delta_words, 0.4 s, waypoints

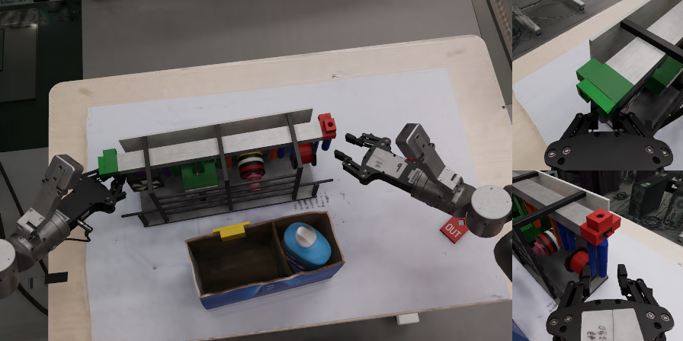R 165 893 381, -79 26 55, 57 0 82, 32. L -250 903 333, 51 43 74, 83 -1 -56, 14. Camera 1030, 0 93 36, 100 0 0

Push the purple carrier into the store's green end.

R right 0 tipaway 0 open 1 L right 3 tipaway 0 open 15
